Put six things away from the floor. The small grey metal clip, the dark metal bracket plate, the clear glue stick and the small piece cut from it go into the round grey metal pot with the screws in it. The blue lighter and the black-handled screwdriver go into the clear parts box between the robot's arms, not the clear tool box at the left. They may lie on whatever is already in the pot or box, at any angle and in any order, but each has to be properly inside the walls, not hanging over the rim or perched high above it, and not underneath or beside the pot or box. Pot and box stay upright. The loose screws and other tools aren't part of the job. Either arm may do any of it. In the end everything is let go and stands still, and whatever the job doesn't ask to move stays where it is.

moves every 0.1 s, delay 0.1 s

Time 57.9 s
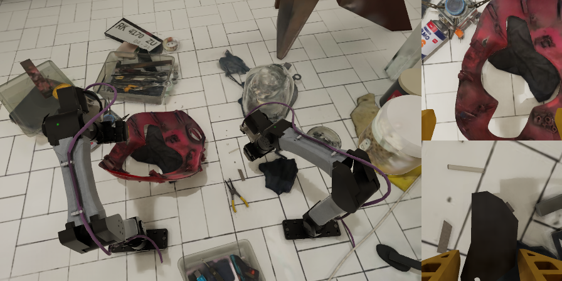C560 R538723366489596526584495554043 L413672356496589546600500509093

R520473505501492506500
R527473507500492506500
R520473507502494506500
R518473507502493506500
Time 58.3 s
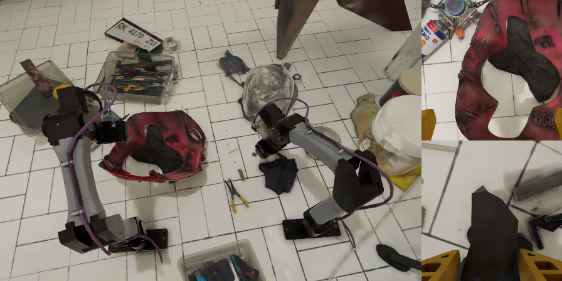C560 R550723368490598520583497556043 L413672356496589546600500509093

R520473508502492505500
R525473509501492505500
R519475509502494505500
R519479507501492504500
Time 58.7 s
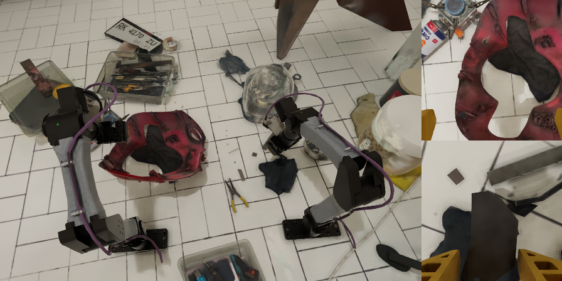C560 R561720369492598515582498558043 L413672356496589546600500509093

R521482507500492503500
R528484509499492502500
R521485509500494503500
R520485508500493503500
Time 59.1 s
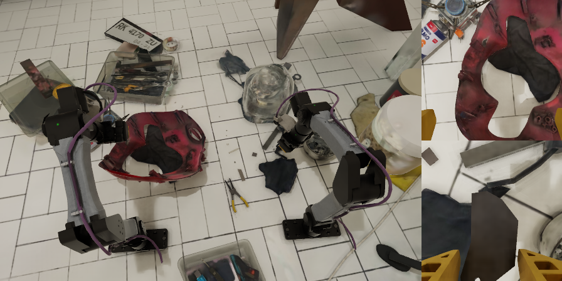C560 R572720371494599510580499560043 L413672356496589546600500509093

R523484509500493502500
R530484511499493501500
R522484509501495502500
R522486508500494501500
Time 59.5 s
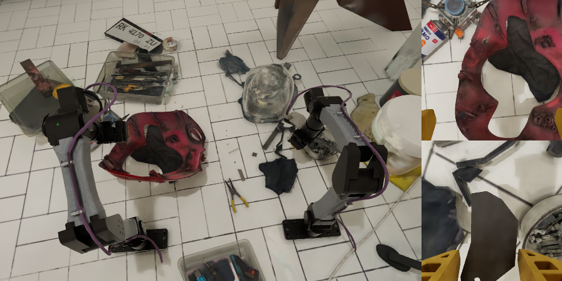C560 R583719373495600505578501563043 L413672356496589546600500509093

R526486507500493499500
R531486510500493498500
R527487508501495499500
R523488506501495498500
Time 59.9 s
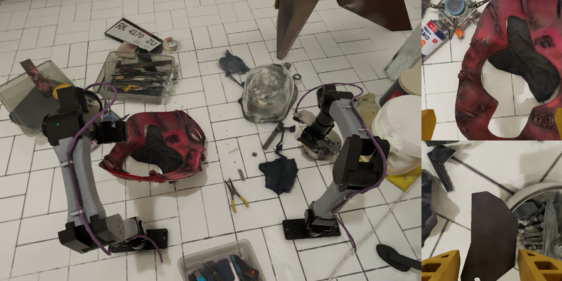C560 R592719375496600501575503566043 L413672356496589546600500509093

R518489506501495499500
R517490506501496499500
R515490506502497499500
R512489505502498499500
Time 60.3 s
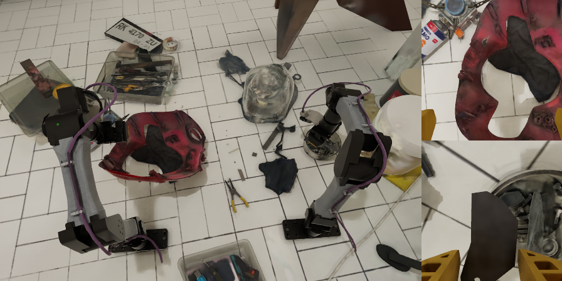C560 R599720376497600498573504568043 L413672356496589546600500509093

R509488505503498499500
R508488505503498499500
R508488505503499499500
R508488506503499499500
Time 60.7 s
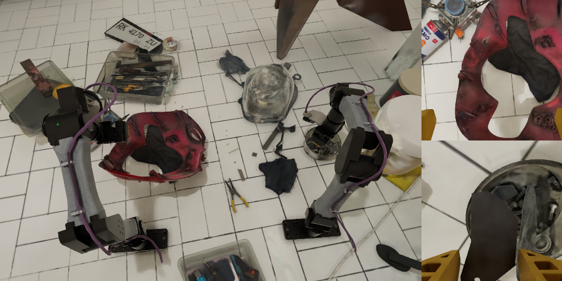C560 R603721376498600496572504569043 L413672356496589546600500509093

R508488505503499499500
R505488504503499499500
R502487503503500500500
R500487504504500500500
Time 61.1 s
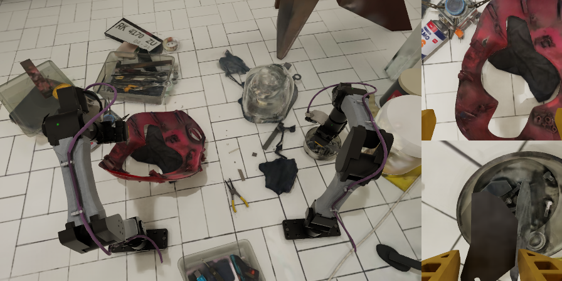C560 R605722377499600495572504570043 L413672356496589546600500509093

R499487504504500500500
R499487504504500500500
R499487504504500500500
R499487503504500500500
R498490501
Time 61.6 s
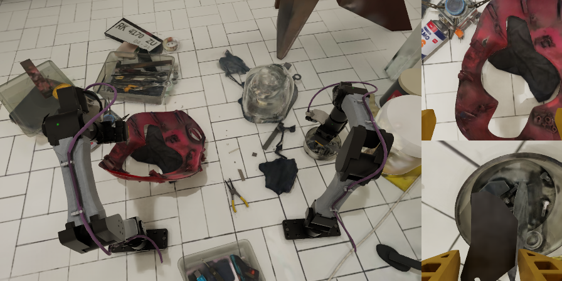C560 R605721378500600496571503570043 L413672356496589546600500509093

R498492500
R498492500
R499493500
R499494501
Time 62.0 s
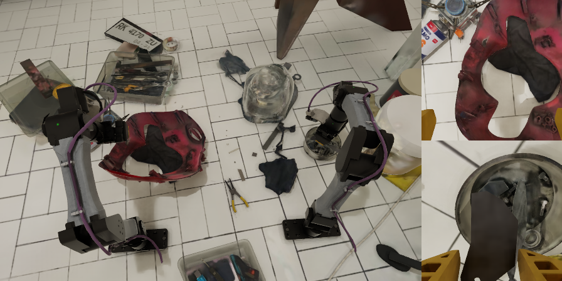C560 R605720378500600497571502570043 L413672356496589546600500509093

R499497501
hold
hold
hold
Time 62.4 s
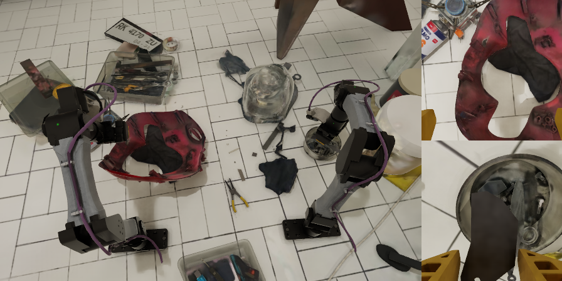C560 R605718378500600498571501570043 L413672356496589546600500509093

R500510501
R500519501
R500527501
R500532501
R501530504
R501526506
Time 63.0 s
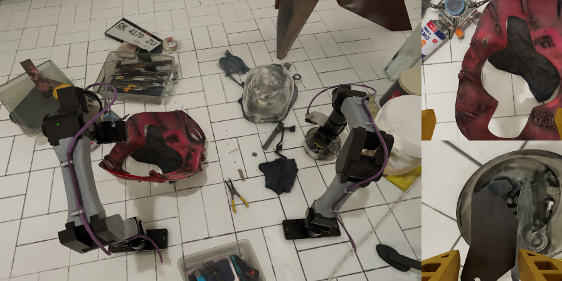C560 R605723376500600497571502570043 L413672356496589546600500509093

R501524507
R501523505
R500523504
R500524503
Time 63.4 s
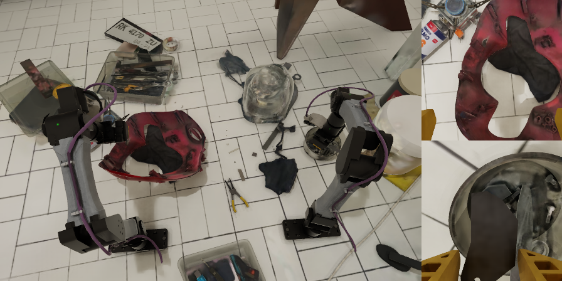C560 R605727377500600499571501570043 L413672356496589546600500509093

R500524503
R500525502
R500523502
R500521501
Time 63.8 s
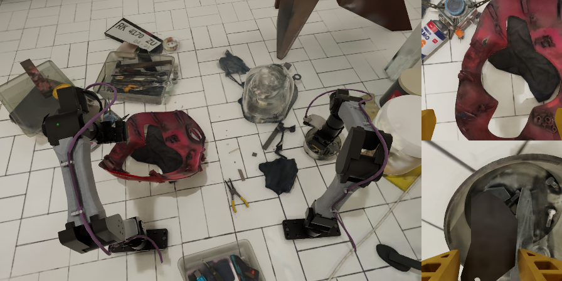C560 R605729377501600500571499570043 L413672356496589546600500509093

R500519501
R500519500
R499519500497500501500
R499519499497500501500
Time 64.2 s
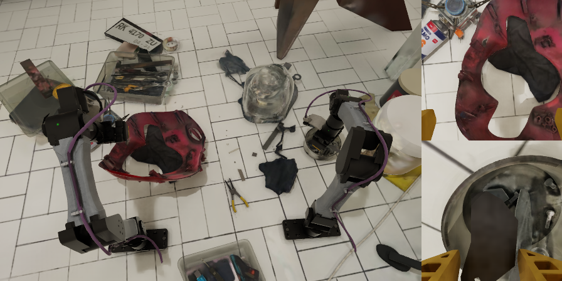C560 R605729378501600501571499570043 L413672356496589546600500509093

R499516499
R500509500
R500503502
hold
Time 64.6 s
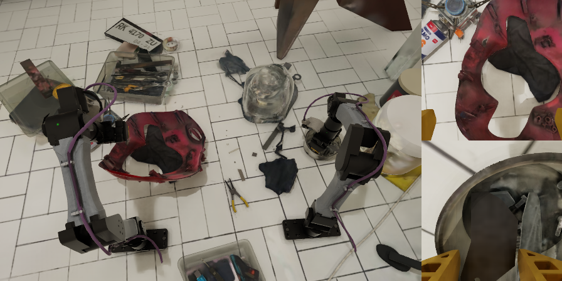C560 R605734377500600498571501570043 L413672356496589546600500509093

hold
hold
hold
R499500499499500501514
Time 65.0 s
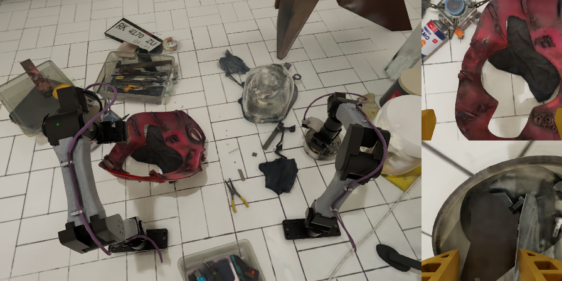C560 R605734378500600499571501570043 L413672356496589546600500509093

R500499499500500500508
hold
hold
hold
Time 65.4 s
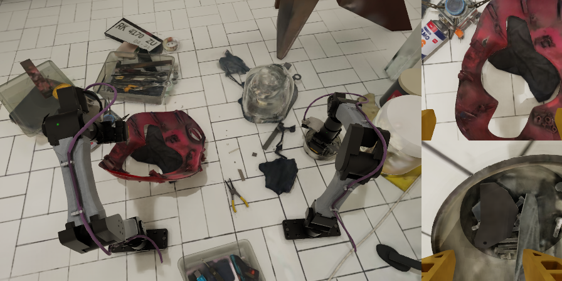C560 R605734378500600499571501570051 L413672356496589546600500509093

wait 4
R496483498500502500500
R492467497500505500500
R479463493500507500500
R467462491501510500500
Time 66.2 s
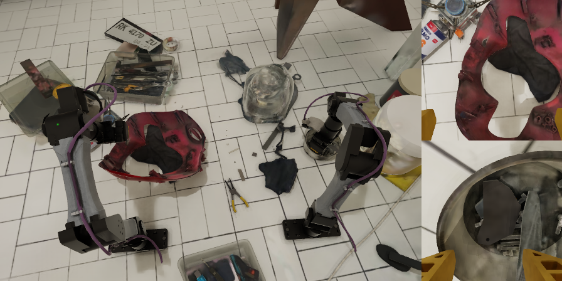C560 R605732377500600497573502569051 L413672356496589546600500509093

R458467485501511500500
R455476486500512500500
R456484487499514500500
R455491488499515501500
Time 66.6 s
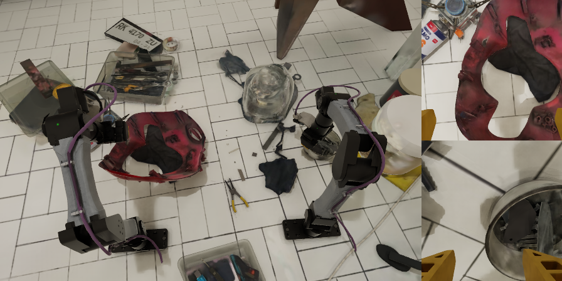C560 R592724376500600500576500565051 L413672356496589546600500509093

R469494489499513501500
R470494491499513500500
R466492495500514500500
R459492497500514500500
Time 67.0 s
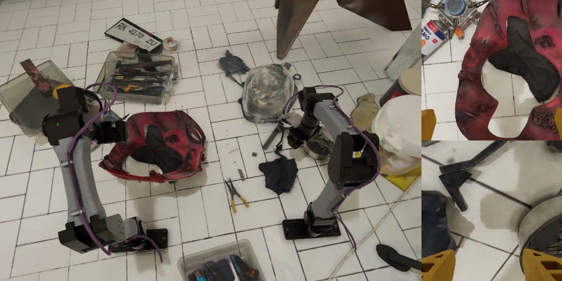C560 R580724375501600498581500559051 L413672356496589546600500509093

R467492499500511500500
R468492504501512500500
R466495506500513500500
R459497507499514500500
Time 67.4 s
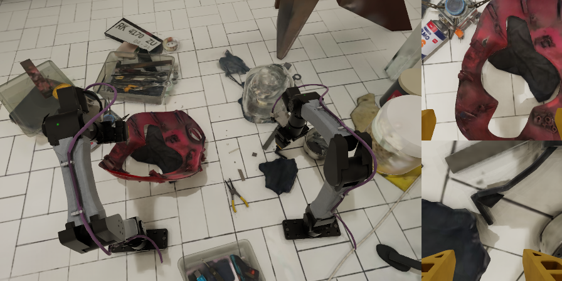C560 R569723376501600500585500553051 L413672356496589546600500509093

R467498505499511500500
R468497505499512500500
R466496506499513500500
R459496508499513500500
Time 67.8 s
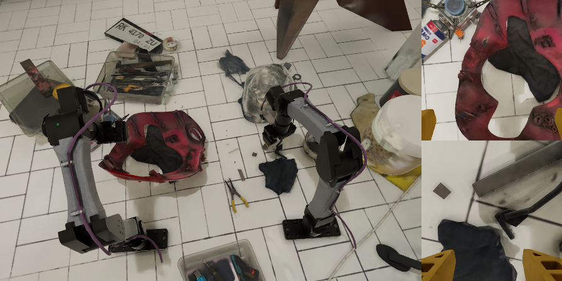C560 R557723378501600500589499546051 L413672356496589546600500509093

R467498505499511500500
R468498503498511500500
R467498504498513499500
R458497507498513499500
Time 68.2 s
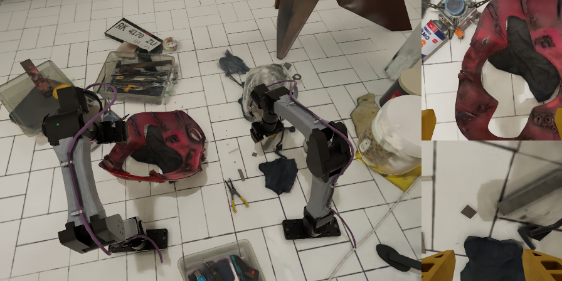C560 R546723381500600501592500539051 L413672356496589546600500509093

R467499503498510499500
R468500501498511499500
R469501501497512499500
R460501505498513499500
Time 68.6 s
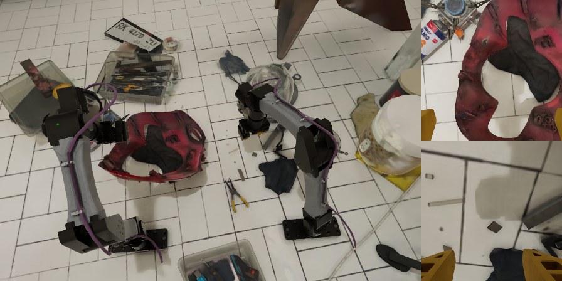C560 R534723384500600501595500533051 L413672356496589546600500509093

R469502502498510499500
R470509499497510498500
R472514499497511498500
R468517503498512498500
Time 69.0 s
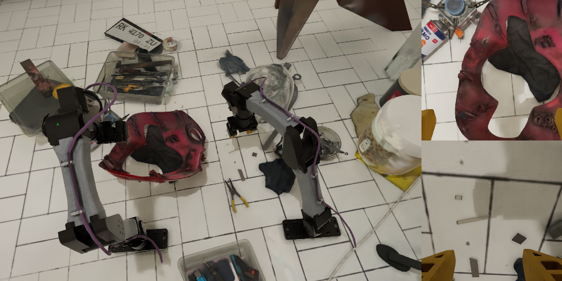C560 R523724387500600501597500525051 L413672356496589546600500509093

R474515500498510498500
R483517498498509498500
R491518498498508499500
R494519500499507499500
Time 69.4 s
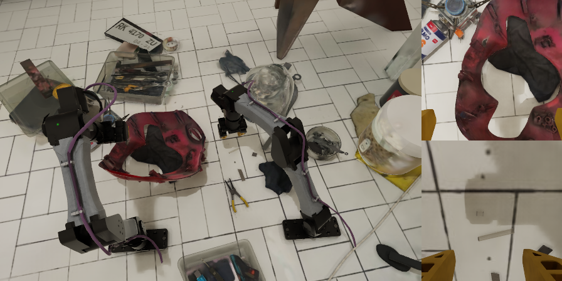C560 R515729387501600500598499519051 L413672356496589546600500509093

R494521501499506499500
R493523501500505499500
R493522501500504500500
R492520501500504500500
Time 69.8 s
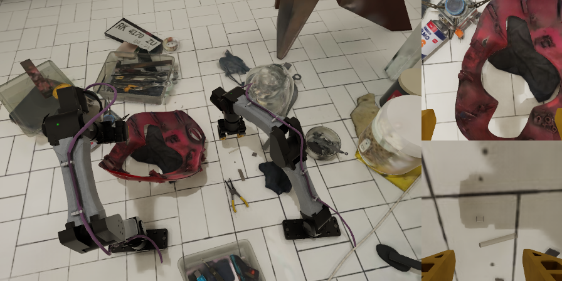C560 R515733387501600499599499514051 L413672356496589546600500509093

R492518502501504500500
R492517502501504500500
R493518501500503500500
R494515501
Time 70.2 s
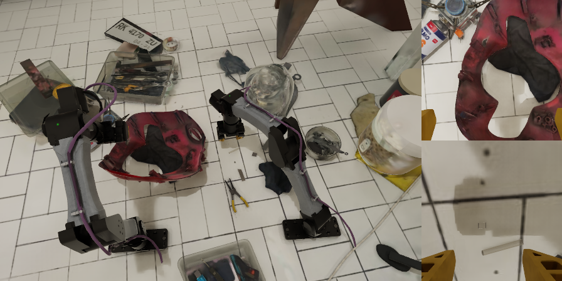C560 R514736388501600499599499512051 L413672356496589546600500509093

R495513501
R496511500
R496509500
R496509500
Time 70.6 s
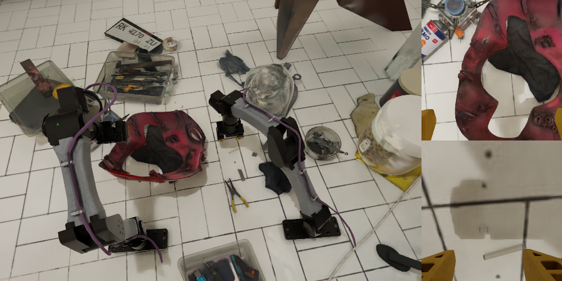C560 R513737388501600499599499512051 L413672356496589546600500509093

R496509500
R496508500
R497505500
R498501500
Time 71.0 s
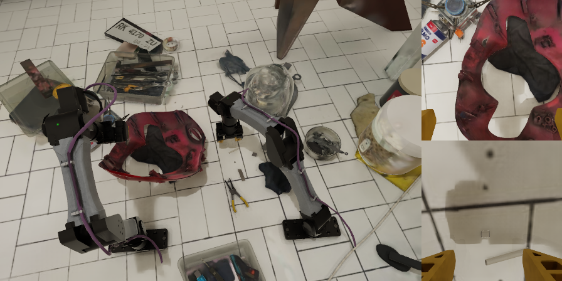C560 R513740388502600499599499511051 L413672356496589546600500509093

hold
hold
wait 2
R500505500500500500495
R499510499500500500495
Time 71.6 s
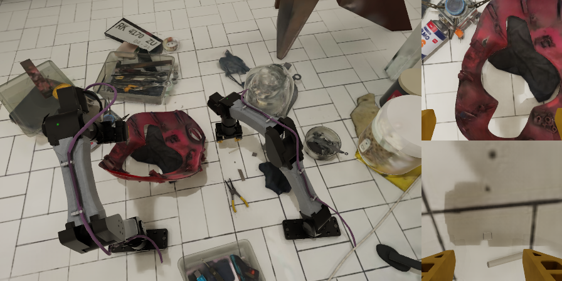C560 R512740388501600499599499510050 L413672356496589546600500509093

R499513498500500500490
R499514498500500500490
R498512499501500500490
R498511500501500500490
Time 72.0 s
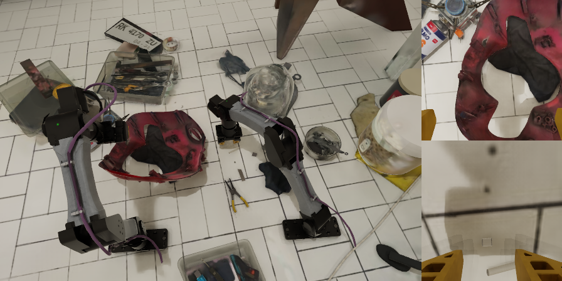C560 R512743387502600499599499510037 L413672356496589546600500509093

R498510501501500500490
R499511501500500500493
R500510501
R501509500
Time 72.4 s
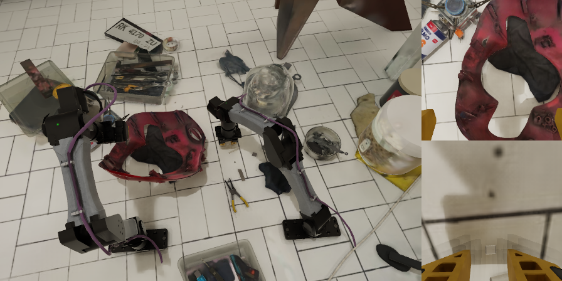C560 R511745387501600500599499510025 L413672356496589546600500509093

R501507499
R502505499
R502505499
R502504499
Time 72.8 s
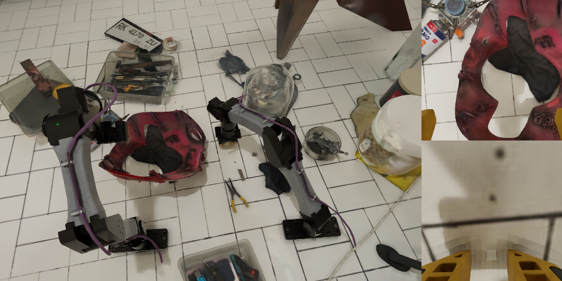C560 R511746387501600500599499510025 L413672356496589546600500509093

R501503499
hold
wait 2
R501500500500500500495
R501501500500500500495
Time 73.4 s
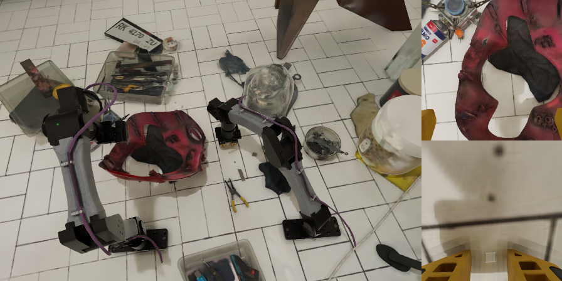C560 R511747387501600499599499510024 L413672356496589546600500509093

R501500500500500499492
R502500500500500499492
R502500500500500499492
R502500500500500499494
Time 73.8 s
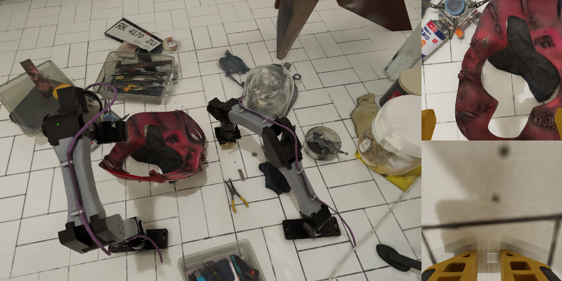C560 R511747387500600499599500510013 L413672356496589546600500509093

R503500500500500499495
R503500500500500499495
R503500500500500499495
R503500500500500499495
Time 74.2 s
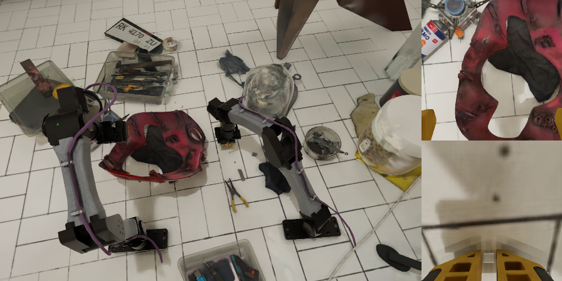C560 R511747387500600499599500510008 L413672356496589546600500509093

R503500500500500499506
R503500500
R502500499
R502500499
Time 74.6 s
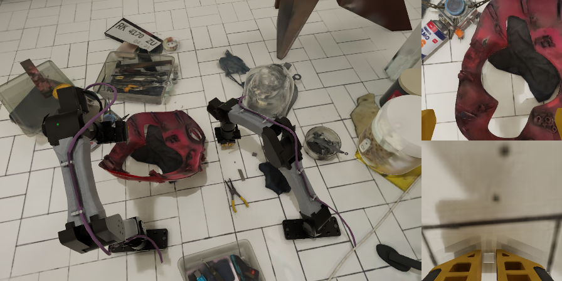C560 R511747387500600499599500510008 L413672356496589546600500509093

R502500499
R503484500501499499500
R504468500
R512448500503496499500
R519429502504494500500
R533423505507493502500
R527431508508494504500
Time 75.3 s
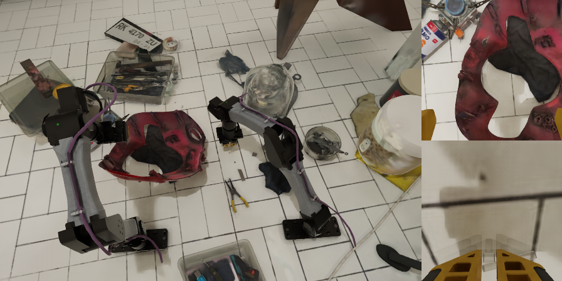C560 R514742385503600496599497513008 L413672356496589546600500509093

R539438508508494504500
R543458505506493502500
R548472501505492501500
R547475504506492502500
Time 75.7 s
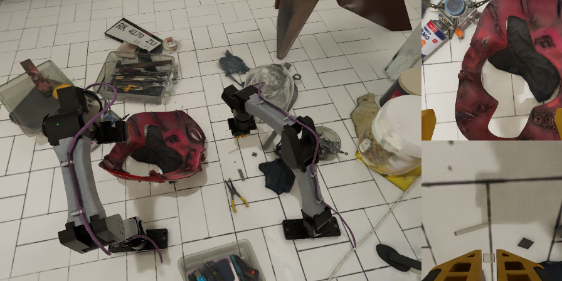C560 R527729386502600499599499515008 L413672356496589546600500509093

R543475510509491504500
R538474515512490505500
R538476516513490505500
R538477516513490505500
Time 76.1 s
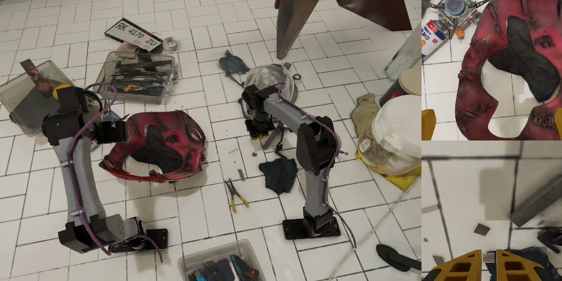C560 R543728383502600497598498519008 L413672356496589546600500509093

R538478516513490505500
R538478517513491505500
R538479517513490505500
R538479517513490505500
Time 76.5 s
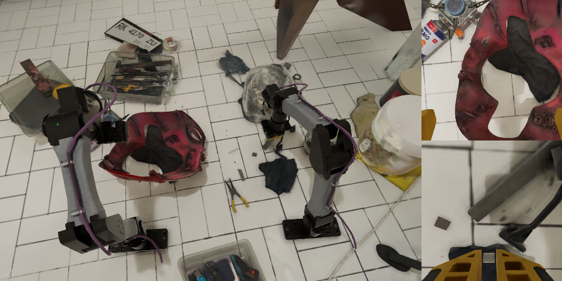C560 R558727383501600500597499523008 L413672356496589546600500509093

R538479516512490505500
R538479516512490505500
R537479515512489505500
R537480514512489505500
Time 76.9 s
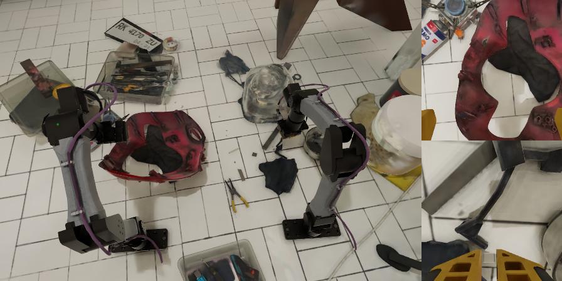C560 R574727384500600502596499526008 L413672356496589546600500509093

R536481514512489506500
R535482515513489506500
R535483515513489506500
R533489515513489506500
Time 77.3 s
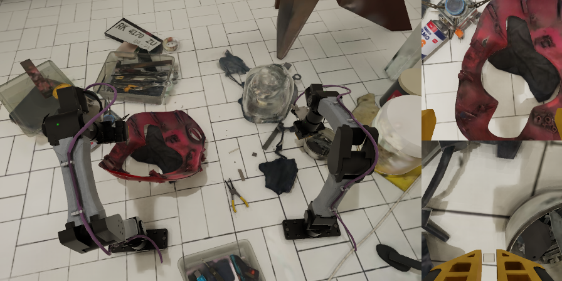C560 R589728384498600504595500530008 L413672356496589546600500509093

R531495516513488505500
R527499516513489505500
R517496517513490504500
R508501518512491504500
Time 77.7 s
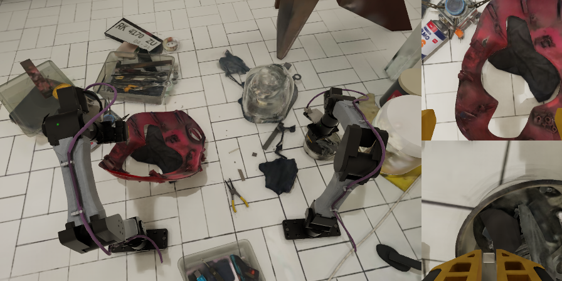C560 R601731383496600507594502535008 L413672356496589546600500509093

R502505518511492504500
R500507517510493504500
R501507517509494503500
R501505518509495503500
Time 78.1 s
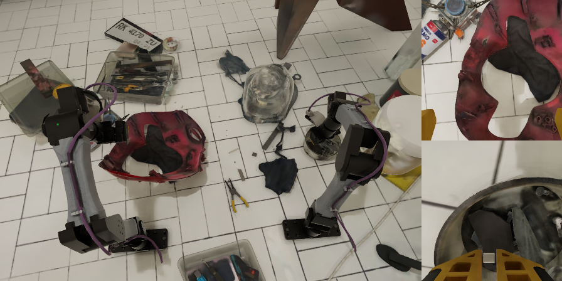C560 R603735383494599509592502539008 L413672356496589546600500509093

R500503518509496503500
R500502517509496503500
R500501516508497504500
R500501516508497504500
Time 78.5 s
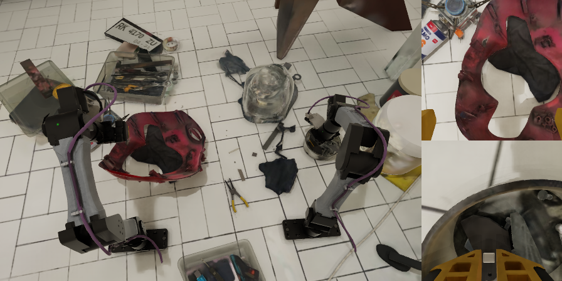C560 R604738383494599510591501541008 L413672356496589546600500509093

R500501516508497504500
R499498515508497503500
R498496515507497503500
R498494515507497503500
